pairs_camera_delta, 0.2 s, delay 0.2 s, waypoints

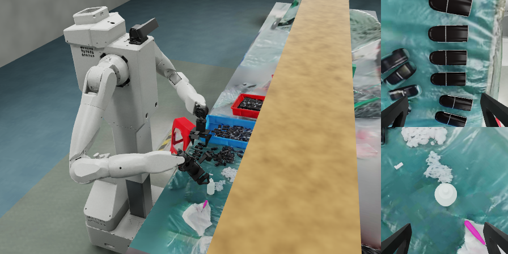R 62 250 1715, 50 50 71, 51 49 -71, 78. L 54 102 2055, -5 91 42, -93 -19 30, 78. Camera 1307, 0 -83 -56

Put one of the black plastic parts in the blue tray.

R: position x=+21 y=+32 z=+38 rotation rx=+0.0 ry=+0.2 rz=+0.1 grip=-1 | L: position x=-9 y=+25 z=+22 rotation rx=+0.1 ry=-0.4 rz=+0.0 grip=+1
